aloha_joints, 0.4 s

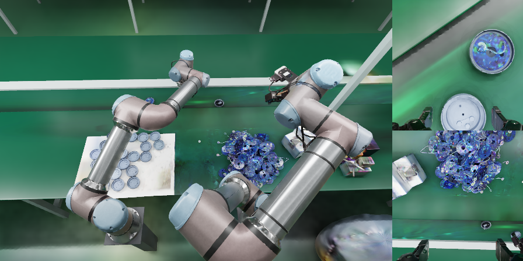R joints 44 -128 110 -94 -70 -42, 369 -368 434, 50 -3 -87, 0 100 -3, 88. L joints 62 -25 35 -100 -90 7, 828 10 12, 0 0 -100, 57 82 0, 80. Camera -198 -4 1062, 56 -3 -83, -3 -100 1
[1.074, -0.437, 0.616, -1.741, -1.566, 0.127, 0.91, 0.767, -2.228, 1.912, -1.643, -1.230, -0.733, 1.00]

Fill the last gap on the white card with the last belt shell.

[1.077, -0.405, 0.576, -1.734, -1.566, 0.130, 0.91, 0.767, -2.228, 1.912, -1.643, -1.230, -0.733, 1.00]
